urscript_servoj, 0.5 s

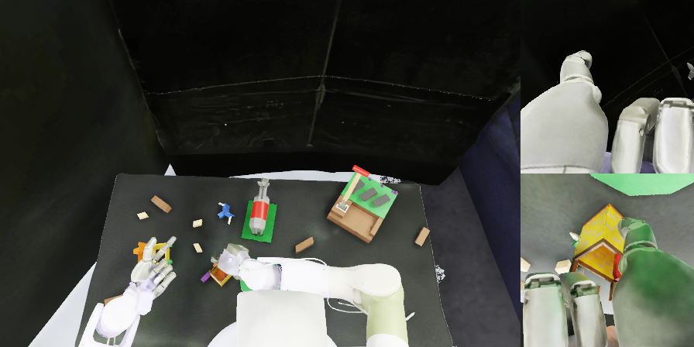R joints 71 -18 -13 91 -129 16 -21, 391 126 51, 22 7 -97, -66 -72 -20, 65, tips -50 -65 199, -47 -141 197, -18 -81 94, 4 -77 91, 19 -89 78. L joints -38 -50 118 128 26 -12 -26, 387 281 305, 69 -55 46, 32 -34 -89, 83, tips -57 56 197, -56 154 196, -19 77 97, 5 76 97, 19 85 80. Camera 75 38 1285, 47 -2 -88, -2 -100 1
servoj([1.2373, -0.3169, -0.2341, 1.5918, -2.2533, 0.2858, -0.3591]) # right
rq_move(77) # right
set_thumb([-0.050, -0.065, 0.199]) # right
set_index([-0.047, -0.141, 0.197]) # right
set_middle([-0.018, -0.081, 0.094]) # right
set_ring([0.004, -0.077, 0.091]) # right
set_little([0.019, -0.089, 0.078]) # right
servoj([-0.6640, -0.8643, 2.0618, 2.2411, 0.4571, -0.2068, -0.4564]) # left
rq_move(31) # left
set_thumb([-0.057, 0.056, 0.197]) # left
set_index([-0.056, 0.154, 0.196]) # left
set_middle([-0.019, 0.077, 0.097]) # left
set_ring([0.005, 0.076, 0.097]) # left
set_little([0.019, 0.085, 0.080]) # left

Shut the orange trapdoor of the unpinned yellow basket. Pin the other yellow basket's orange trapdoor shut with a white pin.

servoj([1.2703, -0.3481, -0.2106, 1.6708, -2.2233, 0.3375, -0.3726]) # right
rq_move(70) # right
rq_move(25) # left
set_index([-0.055, 0.153, 0.196]) # left
